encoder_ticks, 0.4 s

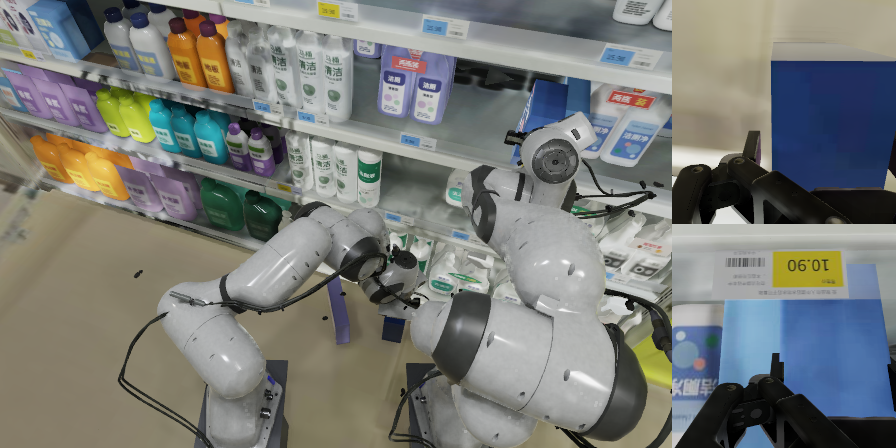R joints -18 -41 -6 -164 -7 178 1, 456 -432 849, 77 -28 -57, 34 94 1, 69. L joints -44 78 -3 -92 16 170 -50, 372 -165 129, 1 0 -100, 20 98 0, 89. Camera -319 -20 1559, 60 4 -80, 3 -100 -3
1848,1583,1975,181,1970,4078,2064,69,1551,2940,2018,999,2234,3987,1481,89

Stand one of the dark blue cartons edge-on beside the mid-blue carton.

1867,1611,1957,211,1970,4041,2049,29,1556,2946,2014,1005,2235,3982,1487,89
